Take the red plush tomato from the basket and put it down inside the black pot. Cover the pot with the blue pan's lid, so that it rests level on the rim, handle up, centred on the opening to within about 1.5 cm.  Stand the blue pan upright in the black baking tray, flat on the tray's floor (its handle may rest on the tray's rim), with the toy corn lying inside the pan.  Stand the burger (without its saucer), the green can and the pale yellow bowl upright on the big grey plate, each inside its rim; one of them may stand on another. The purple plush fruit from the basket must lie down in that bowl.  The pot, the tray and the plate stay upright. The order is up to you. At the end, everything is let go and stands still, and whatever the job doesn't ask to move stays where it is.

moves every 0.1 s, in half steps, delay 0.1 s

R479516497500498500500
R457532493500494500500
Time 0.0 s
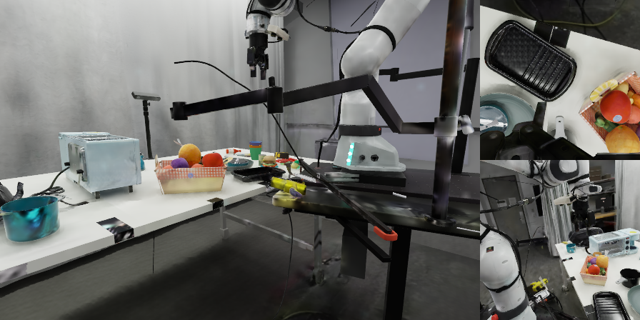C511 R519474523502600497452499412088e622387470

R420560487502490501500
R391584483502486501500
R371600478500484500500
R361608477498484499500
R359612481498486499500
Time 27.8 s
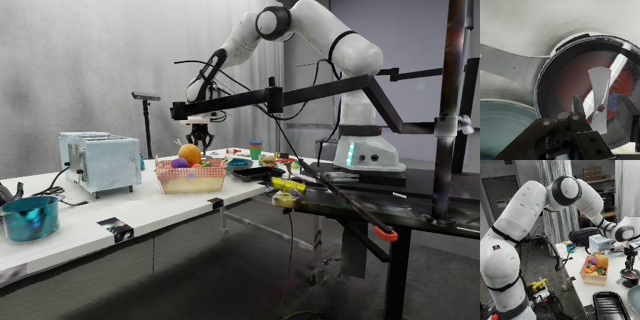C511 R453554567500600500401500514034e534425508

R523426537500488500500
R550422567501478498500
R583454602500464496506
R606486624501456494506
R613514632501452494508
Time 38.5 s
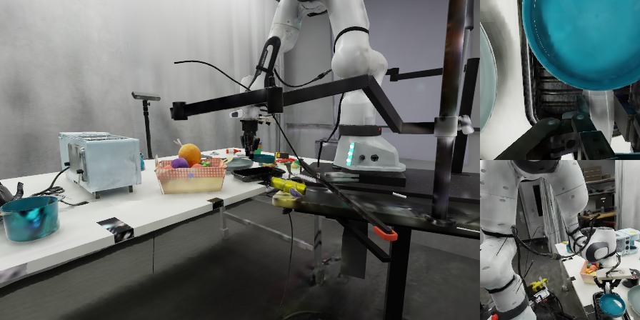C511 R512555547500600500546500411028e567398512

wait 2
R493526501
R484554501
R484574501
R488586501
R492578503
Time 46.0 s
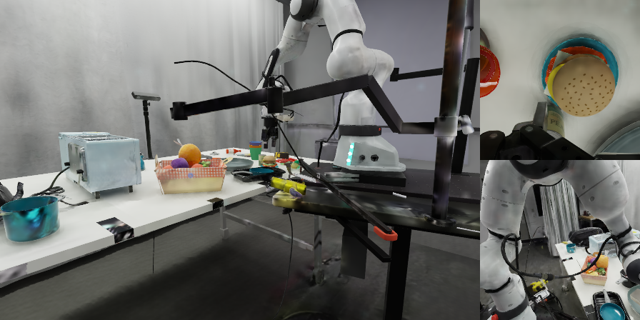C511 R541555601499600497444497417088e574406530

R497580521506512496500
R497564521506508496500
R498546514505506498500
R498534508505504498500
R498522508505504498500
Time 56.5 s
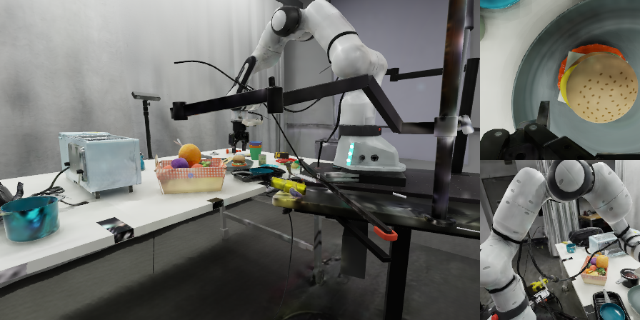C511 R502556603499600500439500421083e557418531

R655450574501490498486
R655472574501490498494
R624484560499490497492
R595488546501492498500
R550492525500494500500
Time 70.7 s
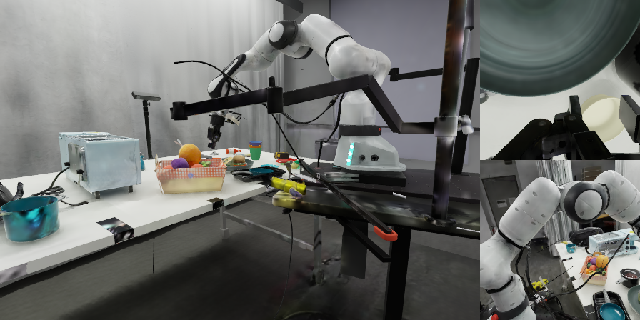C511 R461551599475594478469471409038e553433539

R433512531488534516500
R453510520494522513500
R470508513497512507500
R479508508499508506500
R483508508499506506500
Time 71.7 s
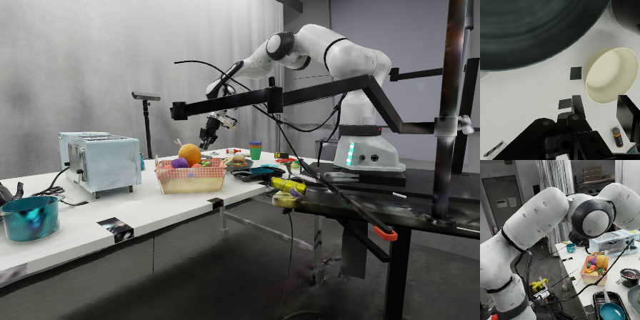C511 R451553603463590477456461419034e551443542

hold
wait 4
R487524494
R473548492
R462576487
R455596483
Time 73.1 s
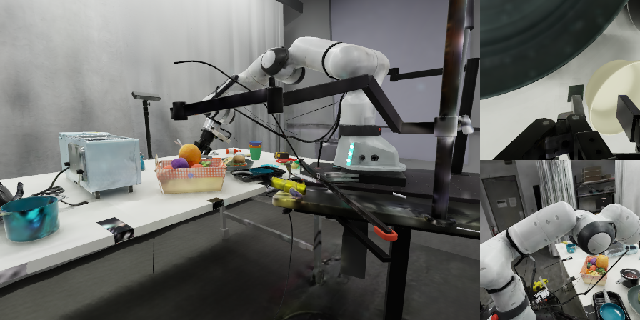C511 R443570598462589476458460419034e546458541

R498520504
R503514503
R503508503
R503504503
R503504503
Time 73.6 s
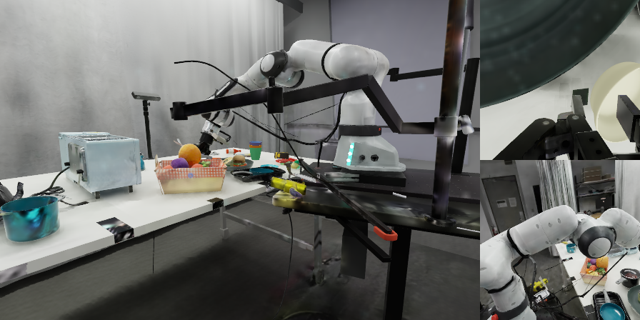C511 R442572598461589477457460419034e545461541

R503504503
R503504503
R503504503
R503504503
R503504503
R503502503
hold
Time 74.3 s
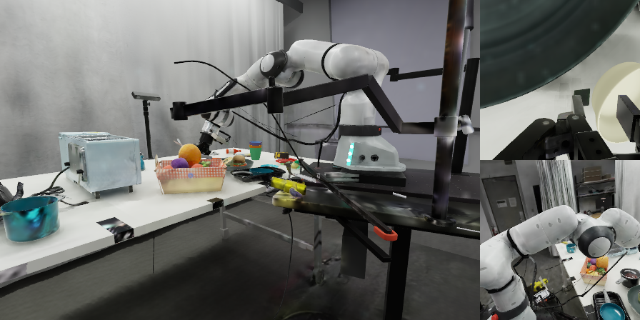C511 R442573598462590478456461419034e545461540

hold
hold
hold
hold
R500500500500500500466
R501500498500500500466
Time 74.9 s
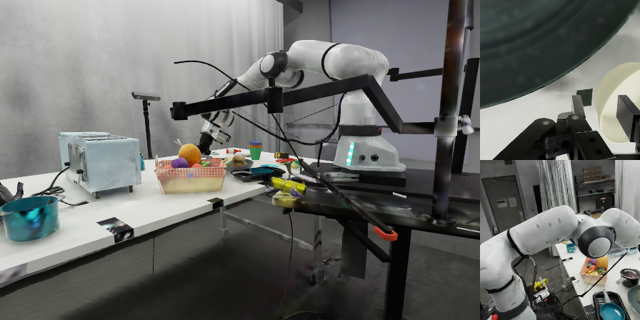C511 R443573598463590478456462419033e545461540

R501500498500500500468
R501500498500500500477
R501500498500500500487
R501500498500500500493
R501500498500500500493
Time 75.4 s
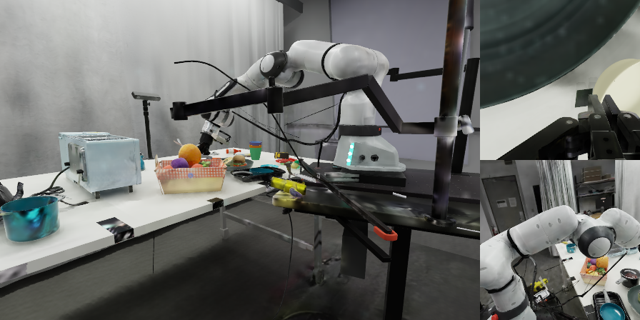C511 R443573598463590478456462419006e545461540

R501500498500500500493
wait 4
R501470498
R501438498
R532400506
R566368511
R619374520
R663392525
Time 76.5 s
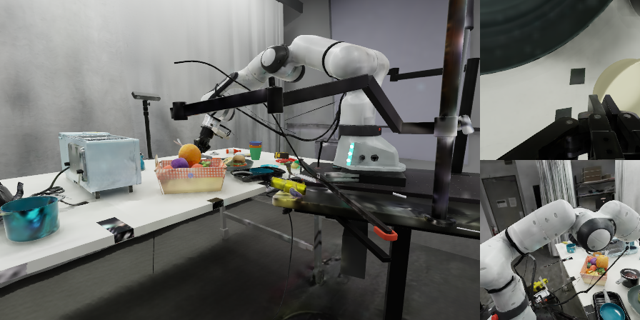C511 R444563602462590480456463418006e547453541

R689432519494496499494
R693462512493496501494
R659488499494496504494
R621500490496496505494
R566498477496496505494
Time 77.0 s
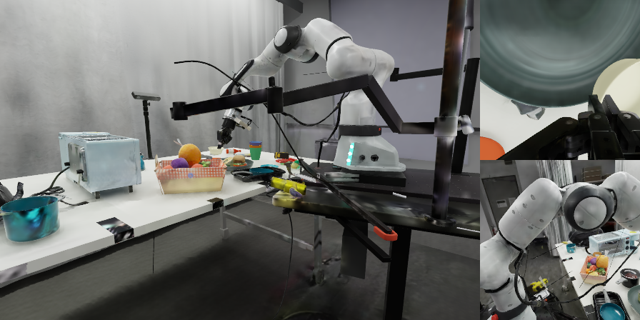C511 R475555612464591480454464419006e561434545

R526490472497496505494
R499482473497498505494
R492476479498498508494
R494476484498498508494
R497478488499498506494
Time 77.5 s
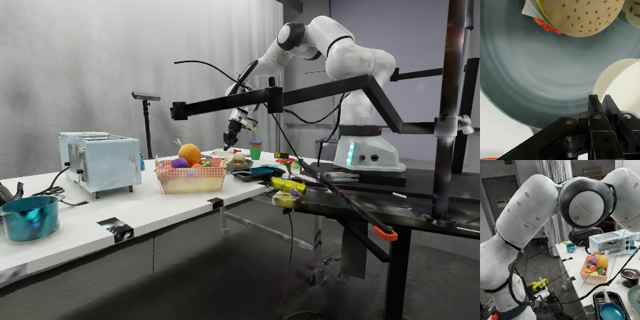C511 R481556610465591479455463419006e565431546

R501482489
R502486492
R502494496
hold
hold
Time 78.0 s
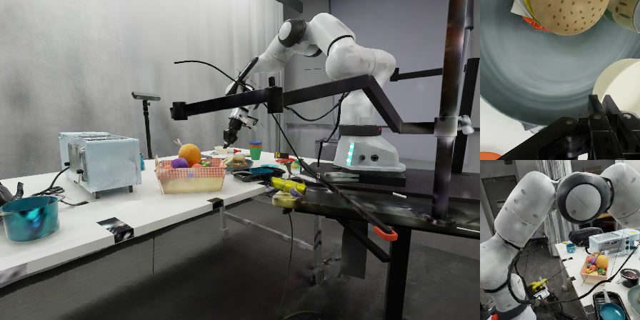C511 R481553608463590478456462418006e565429545

R499504502
R497502503
R495502502
R495502502
R497502503
R498502504
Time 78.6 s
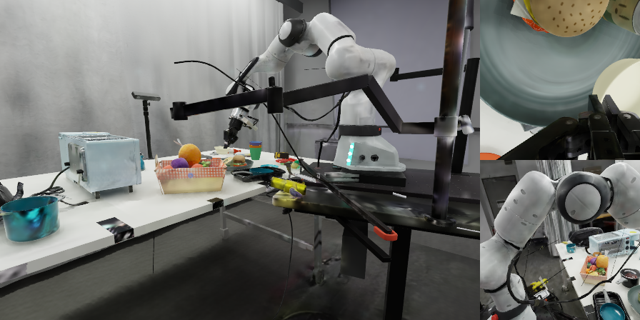C511 R481554608463590478456462418006e565429545

R498502504
R498502504
R495532506
R494560508
R494578508
R493588510
R491576509
R489562510
R490542507
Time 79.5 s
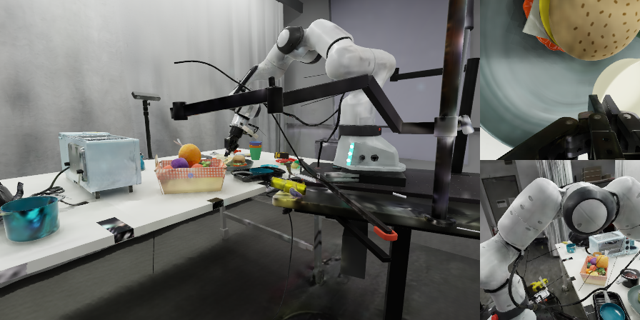C511 R482565608463590478455462419006e564436547

R493530501
R493518501
R493510501
R492506503
R494504504
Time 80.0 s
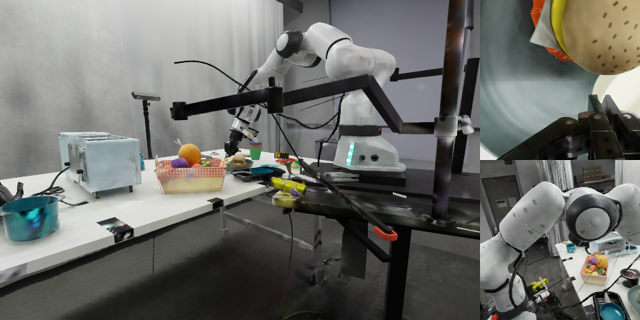C511 R482570608463590478456462419006e564439549

R494504504
R494504504
R494504504
R495506502
R497506501
R499504502
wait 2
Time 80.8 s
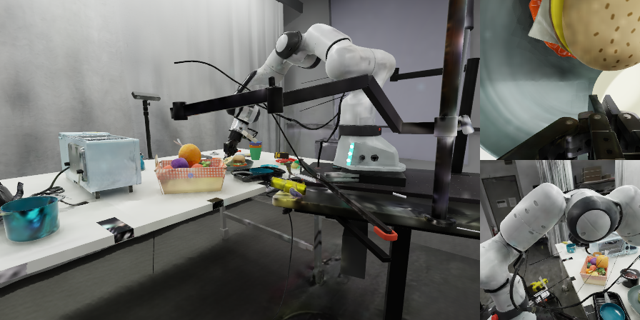C511 R481570608462590478456462419006e563440549

hold
R504500500
R504500500
hold
hold
hold
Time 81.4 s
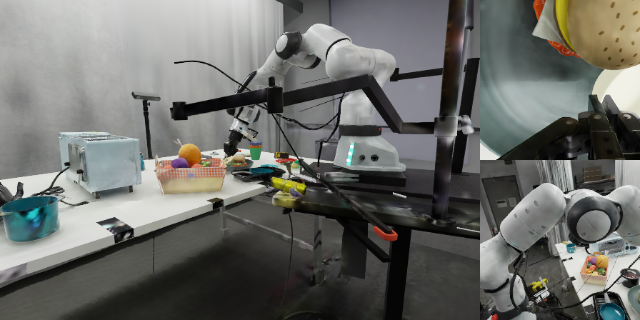C511 R481570609462590478456462418006e563440549

hold
R502498496498500499522
R501498498498500499522
R501498498498500499521
R501498498498500499512
hold
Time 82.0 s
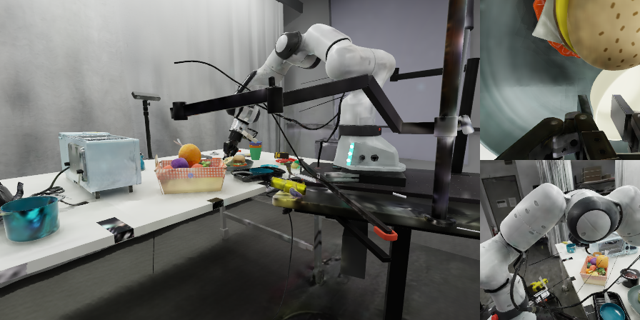C511 R481570609463590478456462418026e563440549

hold
hold
hold
hold
hold
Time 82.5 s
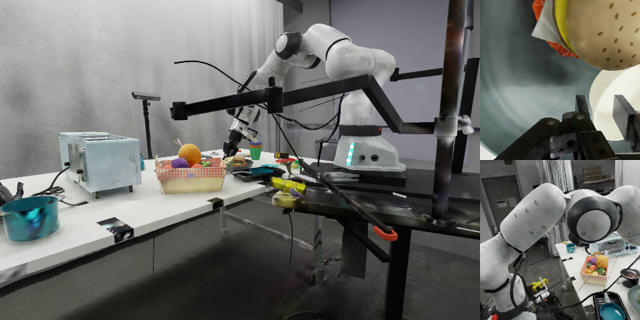C511 R481570608463590478456462419028e563440549

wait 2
R513472506
R523446513
R559410516501496498500
R590382515502490496500
R635394499506472492510
R670416480509454485510
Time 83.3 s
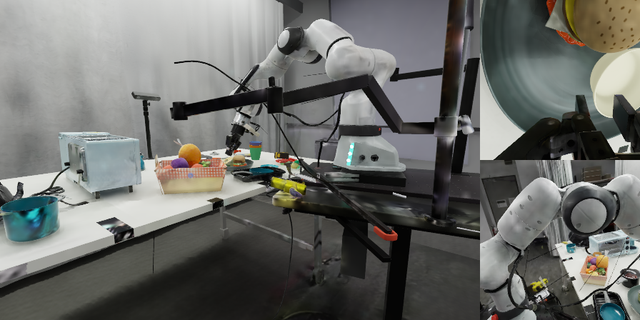C511 R487560613464591478457463418028e566434547

R693452459516442481517
R697476446516436479508
R696488439519434482514
R692490437521432483507
R691488441524430487514
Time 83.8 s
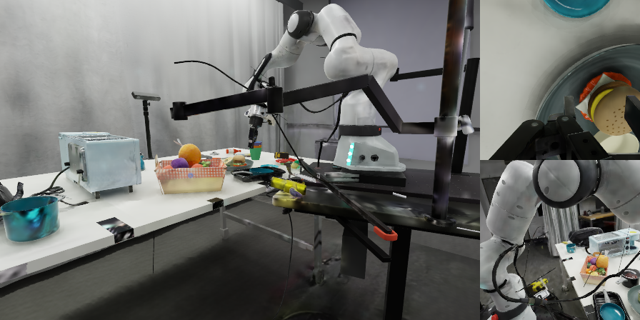C511 R519553611482596476484473405050e576418542

R689486444527430488508
R686484445528430491515
R684482444529428494507
R679482446530428496514
R673482446529430498507
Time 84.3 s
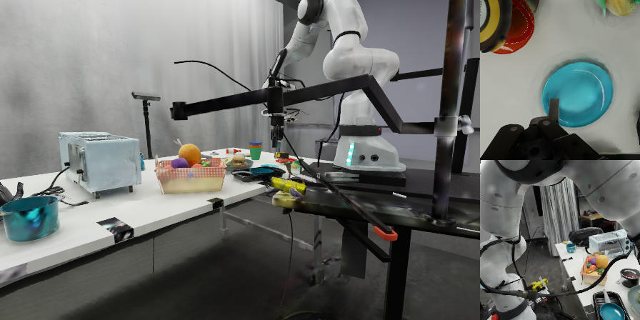C511 R554552605498599486522487403070e585406535

R644482452526440501510
R615482456522448501500
R565484469514464502500
R528486478511476501500
R504488486508484502500
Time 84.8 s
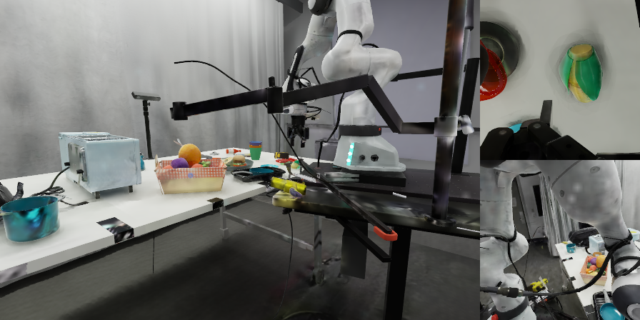C511 R578551600500600496548496412080e593399528

R495490491508488502500
R494492493508490502500
R494492493506490501500
R495494491504492502500
R499494493
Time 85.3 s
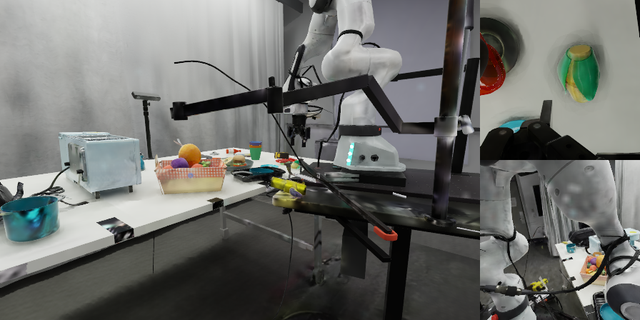C511 R578550599500600499552499415080e594398526

R503496497
R504498500
hold
hold
hold
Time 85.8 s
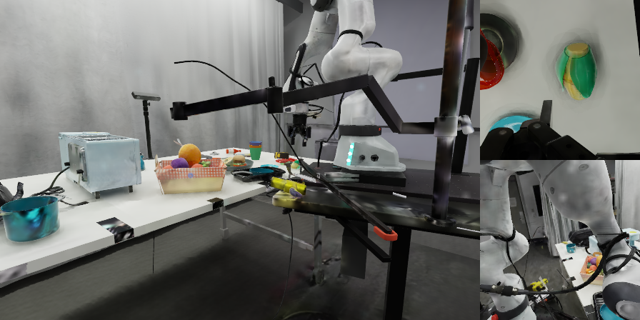C511 R578549598500600500554500416080e594397526

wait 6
R498530514500498500500
R495558524500494500500
R495594529500492500500
R495624531500492500500
R499624526500494500500
R501614522
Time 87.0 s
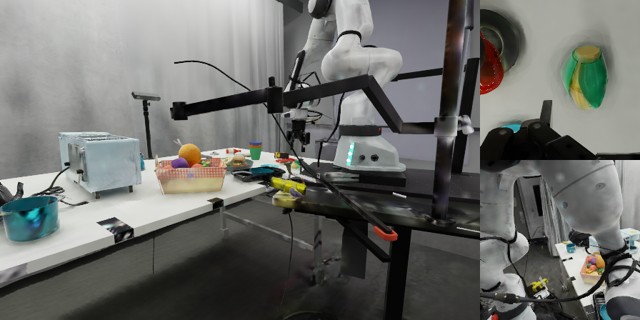C511 R577559599499600500556500417080e594402532

R501588518
R501564518
R501544512
R504532506
R505520504
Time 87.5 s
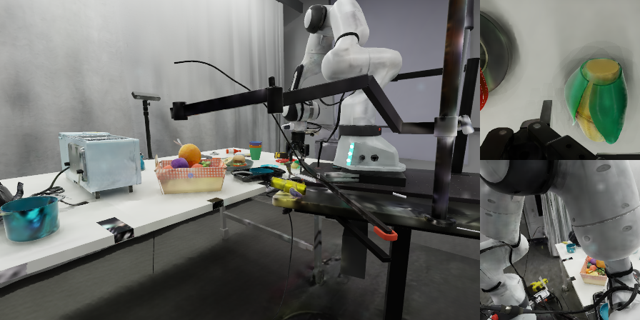C511 R577573600498600499557500418080e594412542

R504514506
R506510507
R505508509
R505508509
R503508508
R504508506
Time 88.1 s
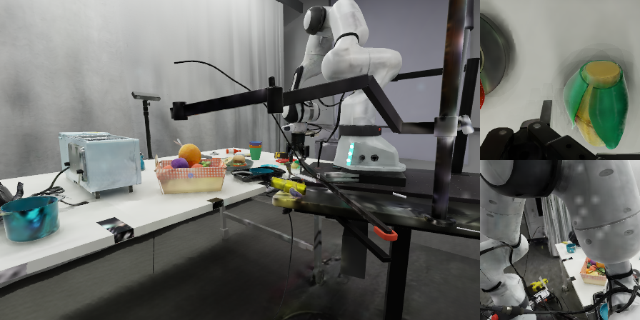C511 R577574600499600499557500418080e593413543

R500508504
R501506503
hold
hold
hold
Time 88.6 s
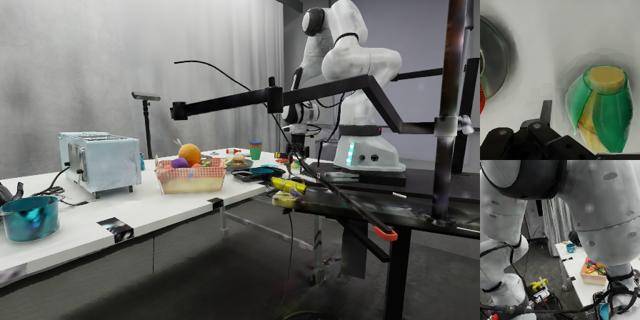C511 R578575601500600500558500419080e592414544

hold
hold
hold
R498498499500500500460
R498498499500500500460
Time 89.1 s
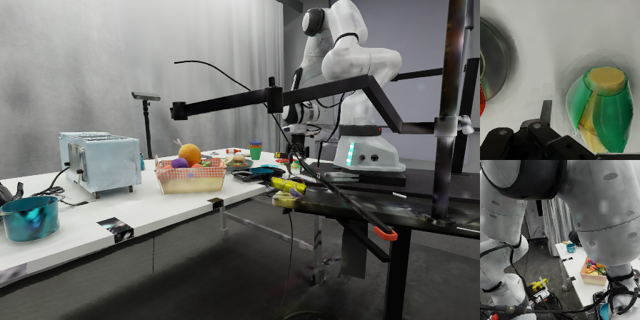C511 R578575601500600500558500418079e592414544

R498498499500500500460
R498498499500500500460
R498498499500500500460
R499498497500500500460
R499500497500500500460
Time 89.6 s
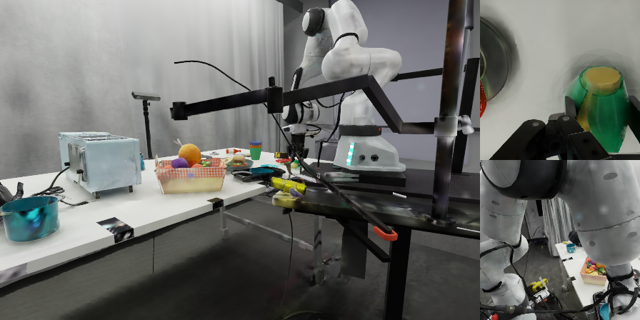C511 R577575601500600500558500418046e592414544

R499500497500500500460
R499500497500500500460
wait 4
R501470498
R500440496
R469418468
R439400436
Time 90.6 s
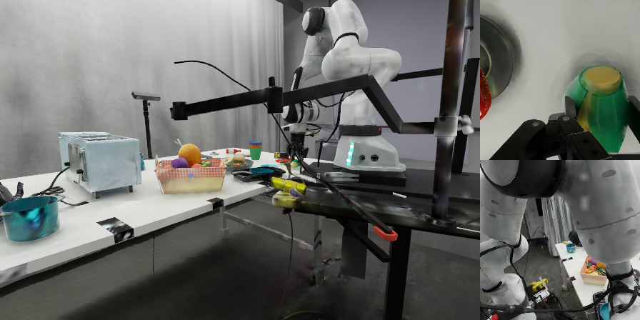C511 R577573602500600501558501418046e591412542

R406414399
R386432375495498497490
R379452362495498497490
R381462363
R384468369
